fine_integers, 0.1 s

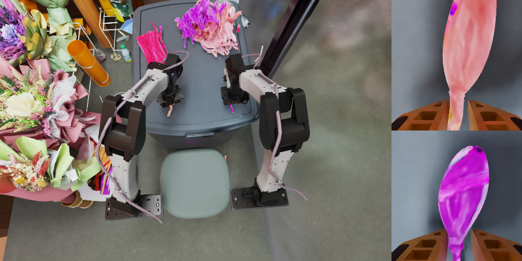R 395 -177 14, 13 1 -99, 5 -100 -1, 19. L 403 80 21, 8 3 -100, 28 -96 -1, 15. Camera 2 -2 822, 32 -2 -95, -8 -100 -1
39521,-17674,1350,-31245,-788,-2058,1893,40295,7951,2144,-30896,-4395,-1234,1526

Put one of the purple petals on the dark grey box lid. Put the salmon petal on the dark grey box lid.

39720,-17603,1484,-31216,-810,-2138,0,40306,7958,2145,-30890,-4413,-1243,0
